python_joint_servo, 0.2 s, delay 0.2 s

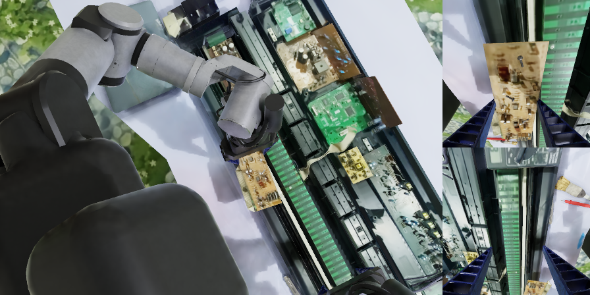R joints -25 -46 25 -106 -52 87 36, 333 -220 161, 7 9 -99, -100 0 -7, 77. L joints -32 40 -47 -98 52 75 -44, 293 113 93, -2 -18 -98, 100 -10 0, 62. Camera 151 -15 1227, 8 15 -99, 89 -45 0
right.servo_j([-0.434, -0.801, 0.432, -1.852, -0.906, 1.518, 0.634])
right.gripper.move(0.077)
left.servo_j([-0.563, 0.693, -0.824, -1.704, 0.907, 1.308, -0.771])
left.gripper.move(0.062)

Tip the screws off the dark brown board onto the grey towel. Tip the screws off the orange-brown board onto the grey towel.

right.gripper.move(0.079)
left.servo_j([-0.321, 0.961, -0.693, -1.849, 1.018, 1.223, -0.494])
left.gripper.move(0.022)
